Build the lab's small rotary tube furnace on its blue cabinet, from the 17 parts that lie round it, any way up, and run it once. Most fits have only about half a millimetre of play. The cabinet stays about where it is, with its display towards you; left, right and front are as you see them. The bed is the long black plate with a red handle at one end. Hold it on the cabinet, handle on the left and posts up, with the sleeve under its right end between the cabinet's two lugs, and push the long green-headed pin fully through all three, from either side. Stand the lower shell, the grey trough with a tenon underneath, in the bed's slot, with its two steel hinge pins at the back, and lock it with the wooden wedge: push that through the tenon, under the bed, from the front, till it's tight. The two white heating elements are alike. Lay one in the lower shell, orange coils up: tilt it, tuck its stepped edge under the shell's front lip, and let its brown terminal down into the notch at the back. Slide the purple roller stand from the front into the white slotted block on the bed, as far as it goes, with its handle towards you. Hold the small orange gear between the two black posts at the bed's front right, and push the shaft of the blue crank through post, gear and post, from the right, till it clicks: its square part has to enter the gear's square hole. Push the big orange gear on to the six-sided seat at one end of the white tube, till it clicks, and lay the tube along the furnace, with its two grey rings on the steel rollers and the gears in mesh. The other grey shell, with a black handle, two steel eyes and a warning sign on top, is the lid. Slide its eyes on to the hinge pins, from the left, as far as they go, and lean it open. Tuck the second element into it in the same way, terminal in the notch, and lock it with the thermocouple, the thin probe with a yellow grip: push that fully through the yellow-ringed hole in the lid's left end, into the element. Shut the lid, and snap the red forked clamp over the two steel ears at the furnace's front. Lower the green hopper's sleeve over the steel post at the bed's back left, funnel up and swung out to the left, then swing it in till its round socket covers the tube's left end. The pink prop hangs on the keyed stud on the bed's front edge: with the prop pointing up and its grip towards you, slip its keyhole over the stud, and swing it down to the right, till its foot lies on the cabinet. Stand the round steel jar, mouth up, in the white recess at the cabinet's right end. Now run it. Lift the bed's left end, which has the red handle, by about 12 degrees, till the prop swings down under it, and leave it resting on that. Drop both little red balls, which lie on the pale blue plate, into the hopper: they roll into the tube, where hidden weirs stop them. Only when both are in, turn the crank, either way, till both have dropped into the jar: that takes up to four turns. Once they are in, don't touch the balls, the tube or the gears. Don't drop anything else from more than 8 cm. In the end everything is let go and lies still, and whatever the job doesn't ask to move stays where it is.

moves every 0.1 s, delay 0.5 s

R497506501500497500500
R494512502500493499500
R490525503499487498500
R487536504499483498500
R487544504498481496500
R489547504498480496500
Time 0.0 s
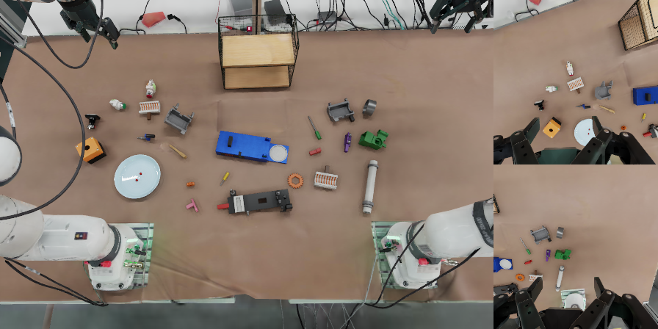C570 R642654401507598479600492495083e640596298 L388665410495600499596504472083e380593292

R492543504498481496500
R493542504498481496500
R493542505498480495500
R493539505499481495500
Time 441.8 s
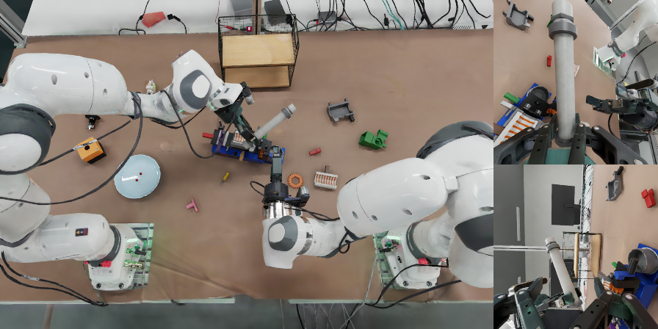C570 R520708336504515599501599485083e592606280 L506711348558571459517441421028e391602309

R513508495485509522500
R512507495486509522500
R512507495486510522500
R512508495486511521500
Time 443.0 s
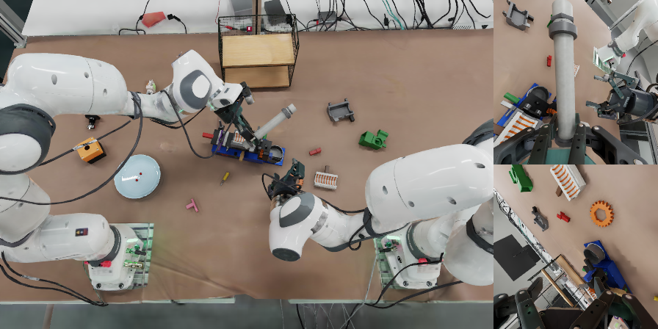C570 R530724329510558581434565462083e605598279 L506711348558571459517441421028e391602309

R511507498487518517500
R510507498488518517500
R509507498489519516500
R509507498489519516500
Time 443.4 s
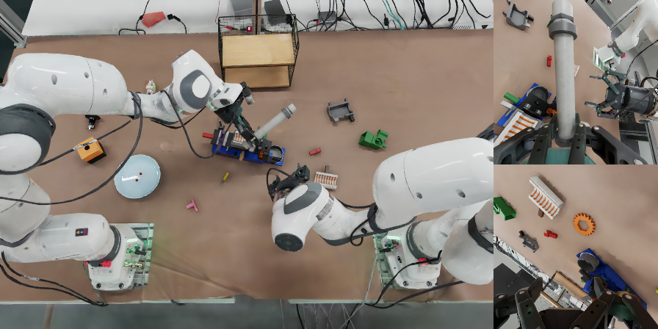C570 R533729327512570571418547467083e608597279 L506711348558571459517441421028e391602309

R509507498489520515500
R509507499490520515500
R508507500490521514500
R508508500491522514500
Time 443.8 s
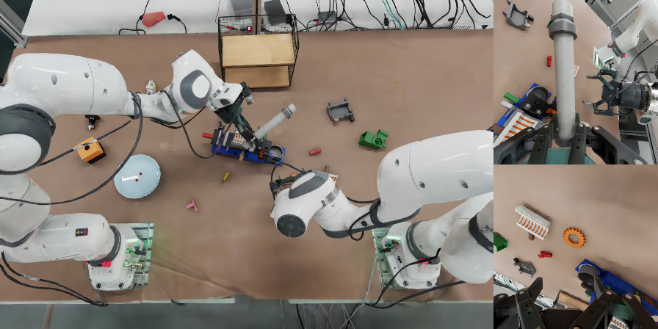C570 R537734325513580558407530480083e610596280 L506711348558571459517441421028e391602309

R507509501491522513500
R506510501491523512500
R504512502492523512500
R502513504492522511500
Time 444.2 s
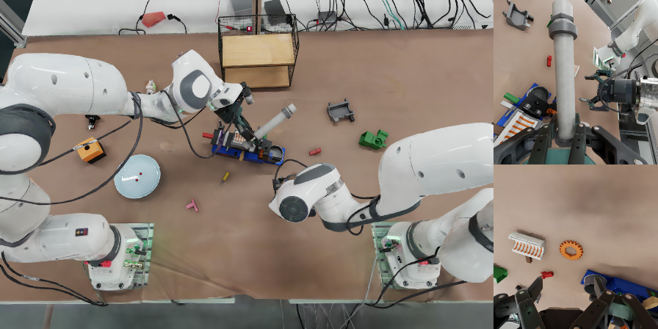C570 R540740324514588546401517499083e611596282 L506711348558571459517441421028e391602309

R499511504494516508500
R497511504495513507500
R495511504495512506500
R493508503496509506500
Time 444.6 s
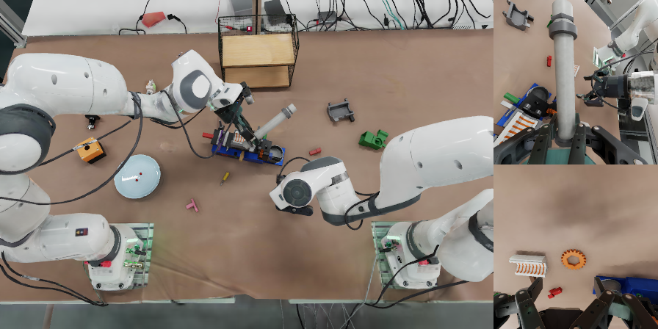C570 R544744323515593534403507522083e612596284 L506711348558571459517441421028e391602309

R492508505497505505500
R491508506498503504500
R492509507499502504500
R491510507499501504500
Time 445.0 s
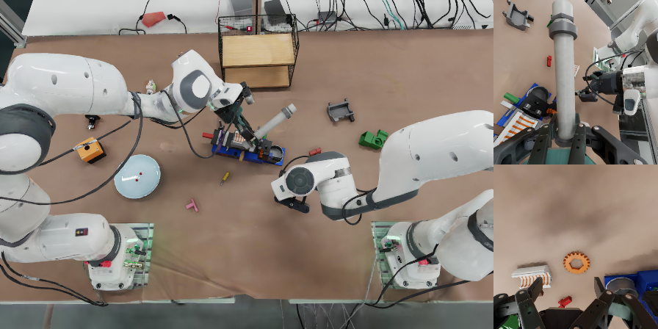C570 R546747323515595527408503539083e612597286 L506711348558571459517441421028e391602309

R490508508499500504500
R490505508500499503500
R489502509501499503500
R488500509501498503500
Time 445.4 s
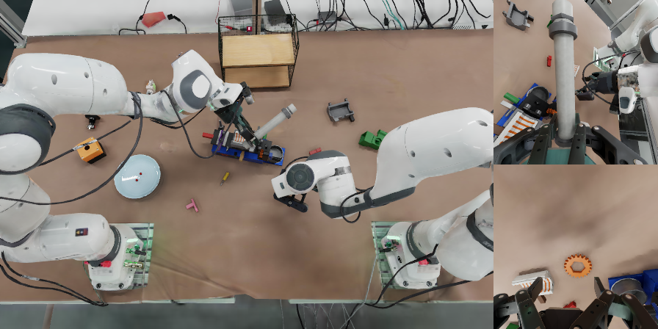C570 R547749323515596524411503545083e611598288 L506711348558571459517441421028e391602309

R488500509501498503500
R488500509501498503500
R490500509501498503500
R494501506
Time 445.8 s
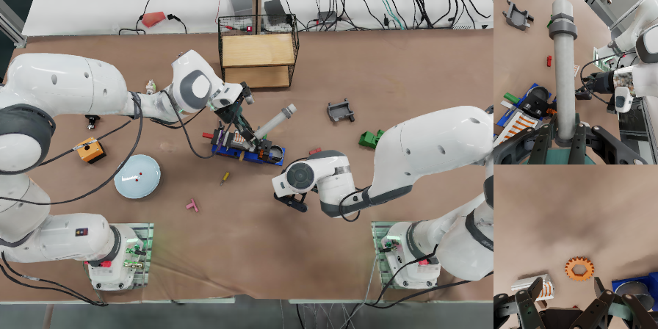C570 R547752322515596522411503546083e610599289 L506711348558571459517441421028e391602309

R497501503
hold
hold
hold
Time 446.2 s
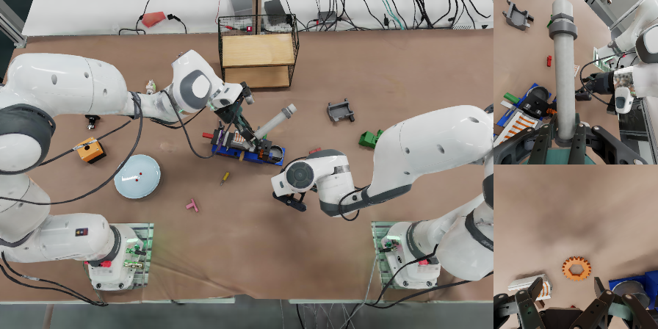C570 R546751323513596523411502546083e609599289 L506711348558571459517441421028e391602309

hold
R499504500500501500500
R498510500499502500500
R498513500
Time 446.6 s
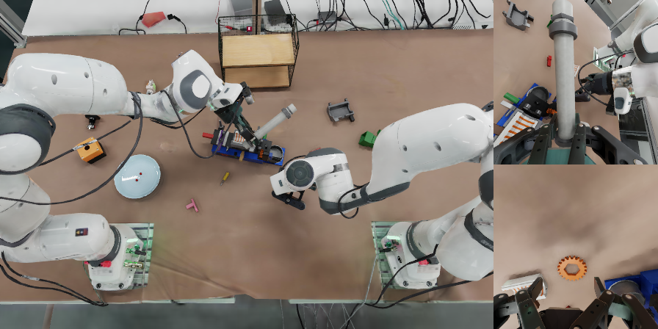C570 R544752325512597523411500545083e609599290 L506711348558571459517441421028e391602309

R498514501
R499514502
R500513502
R500511502
R500510502
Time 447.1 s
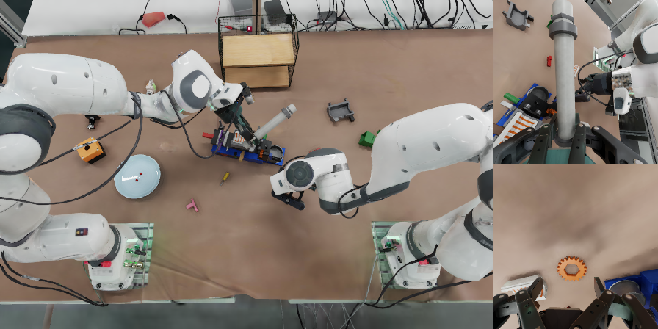C570 R544753325512597523411500546083e608600291 L506711348558571459517441421028e391602309

R500510502
R500510502
R500510502
R499510501
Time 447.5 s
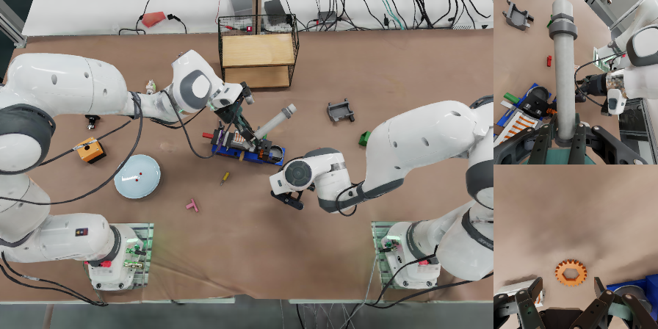C570 R544757325512597522412500547083e606602294 L506711348558571459517441421028e391602309

R499509501
R499508500
R499506500
R499505500
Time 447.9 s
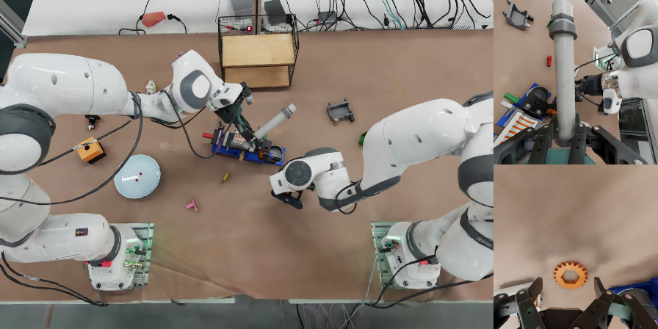C570 R545759326512597522412500547083e605603296 L506711348558571459517441421028e391602309

R499503500
R499503500
R499502500
hold
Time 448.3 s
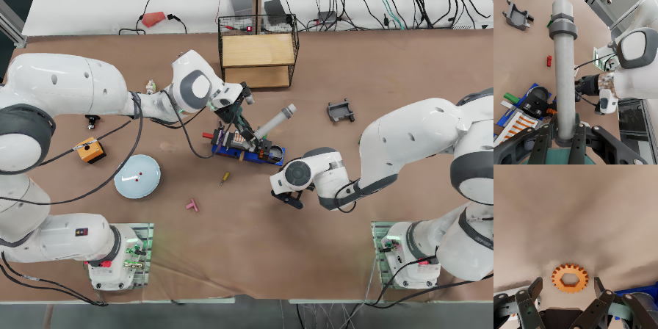C570 R545762326512597522412501547083e603605297 L506711348558571459517441421028e391602309

hold
hold
hold
hold
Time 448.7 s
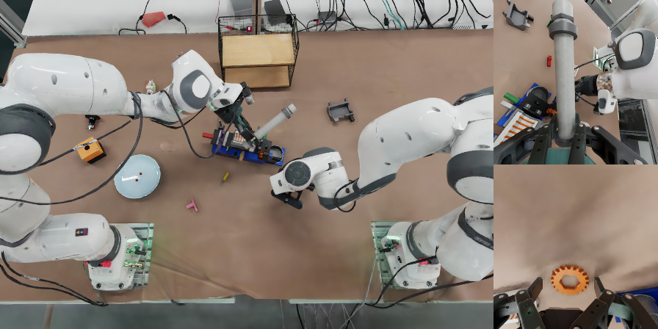C570 R545763327512597522412501547083e603605298 L506711348558571459517441421028e391602309

hold
hold
hold
R500500500500500500460
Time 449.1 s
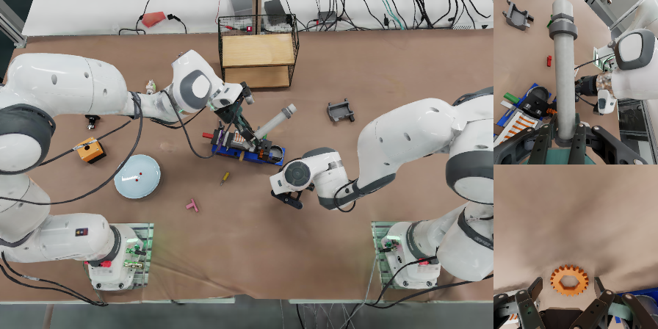C570 R545763327512597522412501547083e602606298 L506711348558571459517441421028e391602309

R500500500500500500460
R500500500500500500460
R501500500500500500460
R504502498500500499460
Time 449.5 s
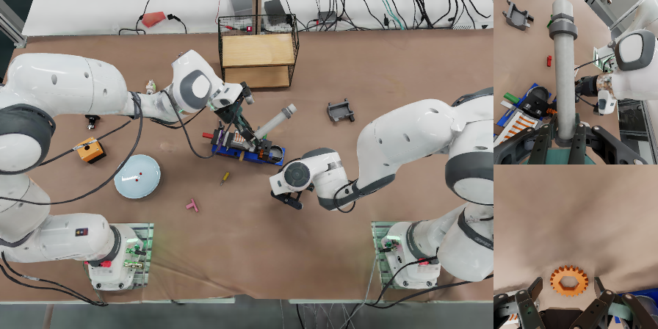C570 R545763327512597522411500547083e602606297 L506711348558571459517441421028e391602309

R504501498500500499460
R504501498500500499460
R504501498
R504501498
